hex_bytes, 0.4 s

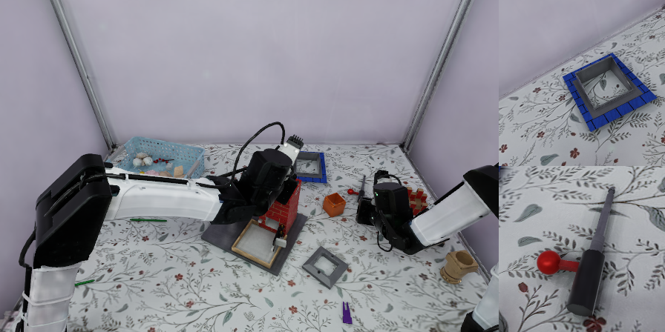R 338 629 577, 8 50 86, 99 8 -14, 39. L 80 470 549, 38 31 87, 84 28 -47, 35. Camera 678, 0 64 77, 100 1 0

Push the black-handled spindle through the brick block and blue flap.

7FF7FC9637F27F07FF9577FC800800800800800BFD
